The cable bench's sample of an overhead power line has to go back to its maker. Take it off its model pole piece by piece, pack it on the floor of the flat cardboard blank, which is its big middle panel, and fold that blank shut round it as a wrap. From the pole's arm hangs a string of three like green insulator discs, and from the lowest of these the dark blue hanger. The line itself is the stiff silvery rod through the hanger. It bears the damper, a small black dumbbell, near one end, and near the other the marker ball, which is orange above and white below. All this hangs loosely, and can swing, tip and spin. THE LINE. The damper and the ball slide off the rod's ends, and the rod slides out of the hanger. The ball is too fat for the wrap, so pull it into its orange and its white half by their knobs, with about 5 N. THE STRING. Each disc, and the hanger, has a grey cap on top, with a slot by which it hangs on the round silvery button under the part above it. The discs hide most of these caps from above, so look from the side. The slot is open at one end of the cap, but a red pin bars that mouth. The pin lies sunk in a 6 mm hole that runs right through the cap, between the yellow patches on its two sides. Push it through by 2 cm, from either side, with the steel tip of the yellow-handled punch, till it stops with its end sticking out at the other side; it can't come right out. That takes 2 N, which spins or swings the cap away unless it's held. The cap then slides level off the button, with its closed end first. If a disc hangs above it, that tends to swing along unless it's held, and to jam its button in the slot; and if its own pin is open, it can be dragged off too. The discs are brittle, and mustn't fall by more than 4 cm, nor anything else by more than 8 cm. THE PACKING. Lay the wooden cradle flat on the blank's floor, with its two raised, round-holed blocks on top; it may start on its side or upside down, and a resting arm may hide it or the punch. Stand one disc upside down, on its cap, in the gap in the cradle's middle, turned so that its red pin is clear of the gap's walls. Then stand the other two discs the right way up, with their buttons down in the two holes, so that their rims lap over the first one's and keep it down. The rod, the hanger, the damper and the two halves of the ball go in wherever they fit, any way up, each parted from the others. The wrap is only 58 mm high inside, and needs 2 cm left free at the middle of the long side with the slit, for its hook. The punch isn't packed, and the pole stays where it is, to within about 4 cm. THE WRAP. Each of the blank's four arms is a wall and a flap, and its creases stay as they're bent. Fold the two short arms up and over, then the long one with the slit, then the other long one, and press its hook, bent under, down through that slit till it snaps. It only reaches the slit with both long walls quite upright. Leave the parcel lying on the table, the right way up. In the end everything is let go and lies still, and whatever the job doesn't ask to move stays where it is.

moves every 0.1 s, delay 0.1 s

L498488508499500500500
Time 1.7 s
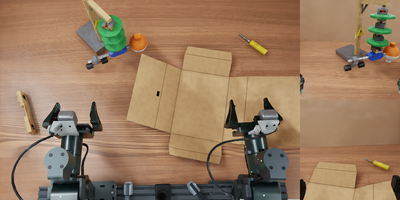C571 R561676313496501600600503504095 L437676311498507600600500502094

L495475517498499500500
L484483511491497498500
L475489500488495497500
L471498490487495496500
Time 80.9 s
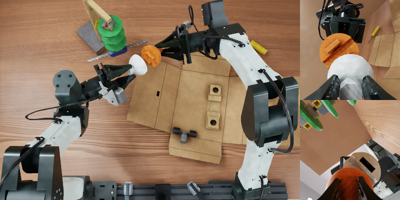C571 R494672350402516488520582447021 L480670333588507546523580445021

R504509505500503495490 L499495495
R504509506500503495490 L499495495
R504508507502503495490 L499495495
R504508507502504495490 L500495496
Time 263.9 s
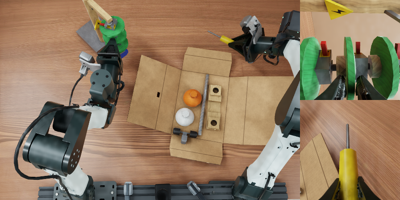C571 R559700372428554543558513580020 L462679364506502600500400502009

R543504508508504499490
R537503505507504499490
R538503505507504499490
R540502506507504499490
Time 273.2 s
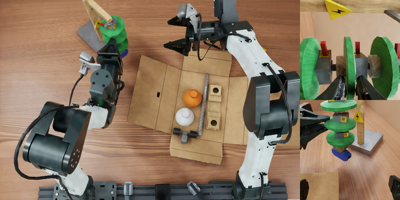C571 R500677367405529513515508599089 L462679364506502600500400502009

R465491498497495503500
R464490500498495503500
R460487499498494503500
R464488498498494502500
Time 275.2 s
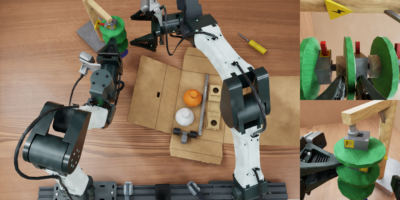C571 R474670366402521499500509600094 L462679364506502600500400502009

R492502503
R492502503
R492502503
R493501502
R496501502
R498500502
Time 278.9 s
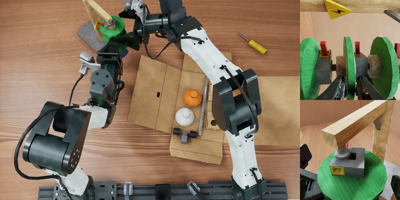C571 R463670369404526510513509599094 L462679364506502600500400502009

R502502499
R502501499
R502501499
R498501500500503499500
R494501501500504498500
R494501500499504498500
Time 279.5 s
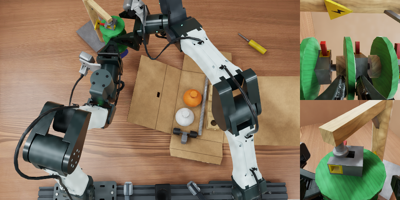C571 R463671370404527511514509599094 L462679364506502600500400502009

R493499500499504499500
R493498501499505499500
R494499501499505499500
R493499501499505498500
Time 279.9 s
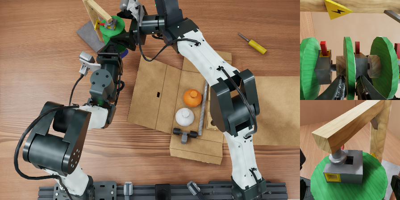C571 R461671370405528515518509598094 L462679364506502600500400502009

R492499501499505498500
R493498501500506498500
R495497501500504499500
R498497501
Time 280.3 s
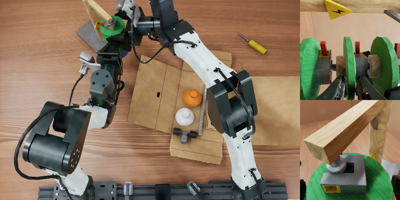C571 R459672371406530518522510597094 L462679364506502600500400502009

R500496500
R501496500
R501496500
R501496499
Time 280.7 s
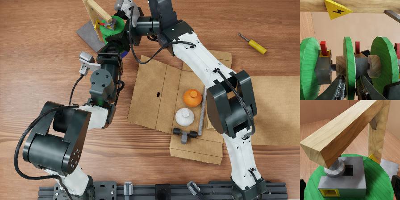C571 R458672371407531520524510596094 L462679364506502600500400502009

R501496499
R500496499
R501496499
R501496499
R500496499
R500496499
R501496499
R500496499
R500496499
R500496499
R500496499
R500496499
R501496499
R501496499
R500497499
R500496499
R501496499
R500496499
R501496499
R501496499
R501496499
R500496499
R500495499501499501500
R499494500502499502500
R499494500502499502500
R499496500
R500498499500499501460
R500498499500499501460
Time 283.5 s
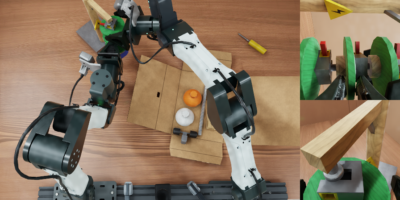C571 R458671372407529521524508597086 L462679364506502600500400502009

R500498499500499501460
R500498499500499501460
R500499499500499501460
hold
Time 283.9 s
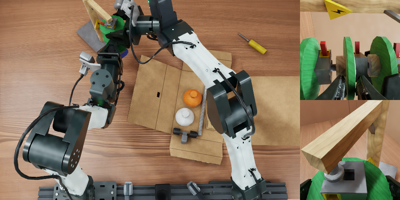C571 R458671372407529521524508597078 L462679364506502600500400502009

hold
hold
hold
hold
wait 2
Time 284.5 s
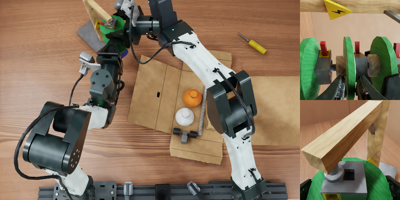C571 R458671372407529521524508597078 L462679364506502600500400502009

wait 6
R501499501500500500490
R501499503500502500490
R502499506500504499490
R503500509499506499490
R504500512499508499490
R505501515499510498490
R506501518500512497490
R507501521501514497490
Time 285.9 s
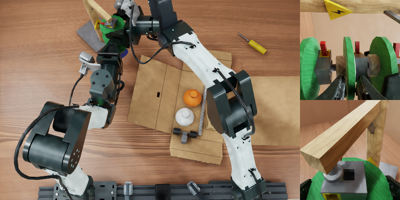C571 R458671372407529521525510596078 L462679364506502600500400502009

R508501524501516496490
R509501526501518496490
R509501523502516496490
R509502522502515496490
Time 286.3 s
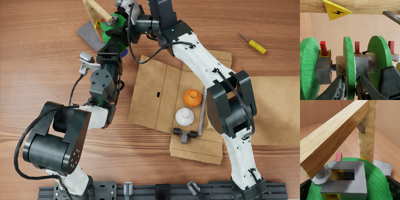C571 R458671375409530527532511594078 L461679364506502600500400502009

R509502521502515496490
R508502519501514496490 L501502500
R508503517500513496490 L501503499
R507503516500513496490 L500503499
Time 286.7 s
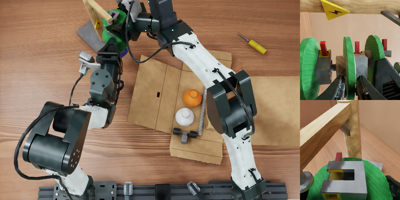C571 R459671378411530535539510591078 L462678364506501600500400501009

R506502513501511497490 L500507499
R505502512501510497490 L500507499
R505502512501510496490 L500506499
R505501512502510496490 L499506499
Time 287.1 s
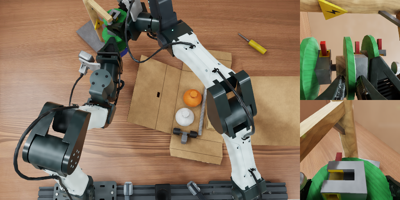C571 R460671379412531537542511590078 L462678364506500600499400500009

R505501511502509496490 L499506499
R505501511502509497490 L500506499
R505501510502509497490 L500506499
R505501510502508497490 L500506499
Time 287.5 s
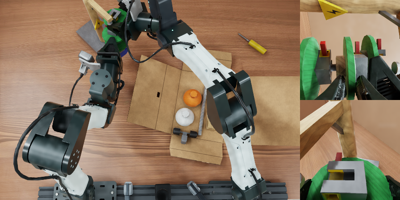C571 R460671380413531538543511590078 L462678364506500600499400500009

R505501510502508496490 L500506499
R505500510502508496490 L500506499
R505500510502508496490 L499506499
R504500510502508496490 L499506499
R504500510502508496490 L500506499
R505500510502508496490 L500506499
R504500510502508496490 L500506499
R506500506501503498490 L499506499
R507499502500498501490 L500506499
R511499502501496501490 L500506499
R513499501501494501490 L500506499
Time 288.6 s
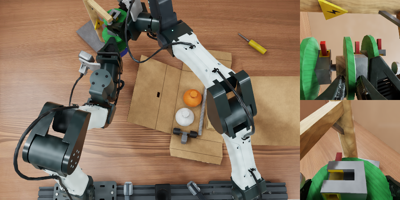C571 R460671379412530536542512590078 L462678364506500600499400500009

R519499502502493501490 L499507499
R522499503503492501490 L499508499
R526500501504490501490 L499509500
R527500499504489502490 L499510500
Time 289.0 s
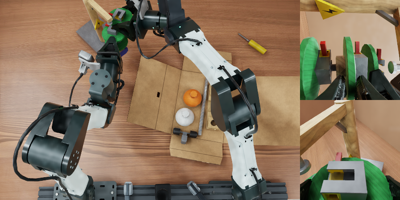C571 R464670379408527530534514593078 L462677364506499600499400499009

R529499497504488502490 L499510500
R531501495504487502490 L500510499497500501492
R531501495505488503490 L500510499497500501492
R531500495506488503490 L499510499497500501492
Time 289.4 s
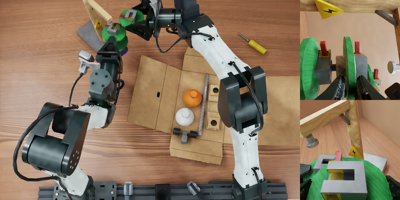C571 R474670377404523517521516597078 L462676364506499600499400499009

R529503494505490502490 L499510499497500501492
R526503495505491502490 L499511499497500501492
R516501498506495501490 L498510499497501501492
R508500501506497501490 L497511498497503501492
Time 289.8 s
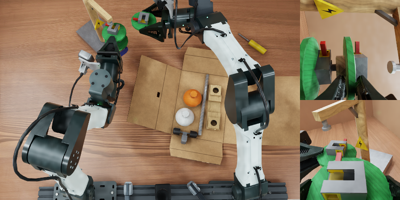C571 R483670374402520507510517598078 L462676364507499600499400499009

R503500503506499500490 L495510497498506501492
R502501504504500499490 L491510495498508501492
R502502505504501499490 L488513493497511502492
R502502506503502498490 L490516491496514502492
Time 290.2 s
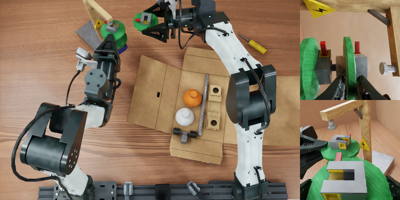C571 R484670373402518504507515599078 L461673365512495599498400495009

R502502506503502498490 L490517489495517502492
R502503506503502498490 L492517487495519501492
R502503507503502498490 L493514486496520501492
R502502507503502498490 L494513485496522501492
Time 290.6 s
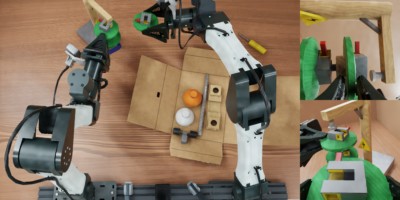C571 R484670373402518504507515599078 L455671364525492596499400492009

R502502507503502498490 L494513485495523500492
R502502507503502498490 L495510486495523500492
R502502507503502499490 L496506488496523499492
R502502507503502499490 L497502490497522499492
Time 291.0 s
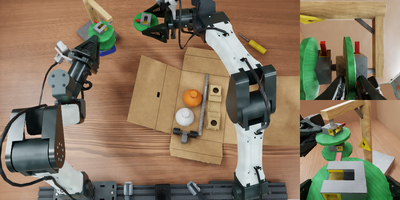C571 R484670373402519504507515599078 L451670361543491590498400491009

R502502507503502498490 L499506492496517499492
R502503506502502498490 L499512493494515499492
R502503506503502498490 L498514495494513498492
R502502507503502498490 L495513497494511498492
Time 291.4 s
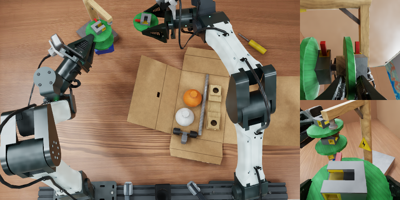C571 R484670373402518504507515599078 L450665359558488580497401487009

R502502507503502498490 L493516499493509498492
R502502507503502499490 L493514499493509498492
R502501507503502499490 L493512500494508498492
R502502507503502498490 L493512500494507497492
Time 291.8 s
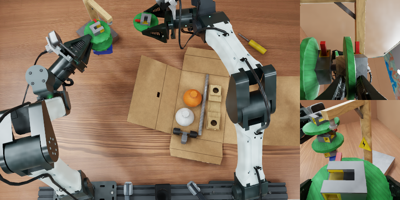C571 R484670373402518504507514599078 L449663357566488574497401487009

R502503506502502498490 L493517501493506497492
R502502507503502498490 L493522502491503496492
R502502507503502498490 L494523503490501496492
R502502507503502499490 L494522504491500497492
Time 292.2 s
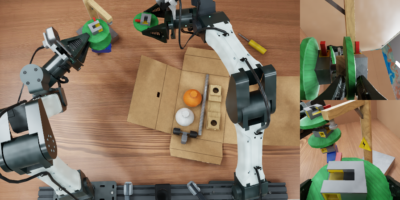C571 R484670373402519504507515599078 L449660356571487569496401485009

R502502507503502499490 L493522505492499497492
R502502507503502498490 L493522506492498497492
R502503506502502498490 L492522506492497496492
R502503507502502498490 L492522506492497497492
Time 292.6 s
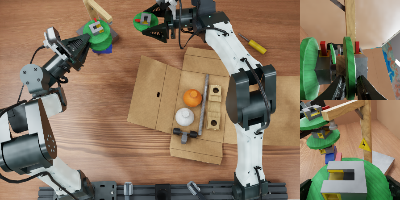C571 R484670373402518504507514599078 L449660356573487568496401485009

R502502507503502498490 L492522506492497497492
R502502507503502498490 L492523506492497497492
R502501507503502499490 L492523506491497497492
R502501508503502499490 L492523506491497497492
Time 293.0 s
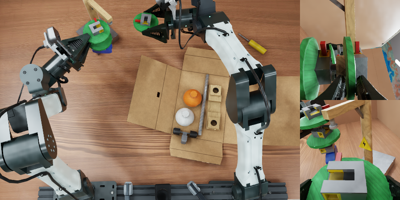C571 R484670373402519504507515599078 L449660356573487568496401485009

R502501507503502499490 L492522506492497497492
R502502507503502498490 L492521506493497497492
R500500500500500500490 L500500500500500500492
hold
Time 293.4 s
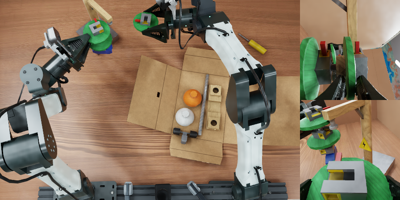C571 R484670373402518504506514599078 L449661356573487568496401486009

L499502501
R502502502 L498505501
R502502503 L496513504495498498492
R502503503 L492523507491497496492
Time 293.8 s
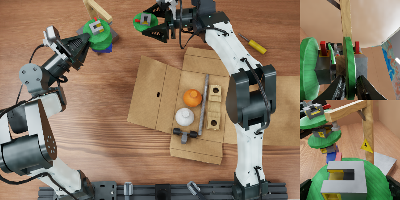C571 R484669372402517503505514599078 L449659355573487567497401484009

R502503503 L490528508490496495492
R502502503 L490528508490496496492
R501502503 L490527508490496496492
R501503503 L491525507491496496492
R502502503 L491524507491496496492
R502502503 L491524507491496496492
R502503503 L491524507491496496492
R501502503 L491524507491496496492
R501502503 L491524507491496496492
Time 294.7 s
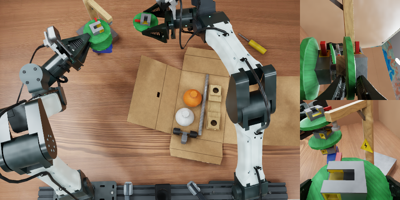C571 R484669372402517503505514599078 L449660356573487567496401485009

R501503503 L491521506492496497492
R502502503 L494514503495497498492
R502503503 L497508500498498499492
R502502503 L499506499
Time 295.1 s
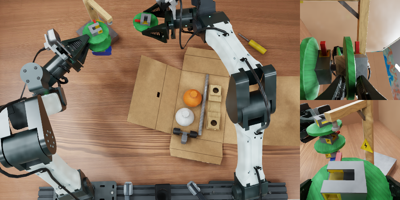C571 R484669372402517503505514599078 L447664358571489569494401491009

R501503503 L499506499
R501503503 L499507499
R501502503 L499507499
R502502503 L500506499
R502503503 L500506498
R501502503 L500505498
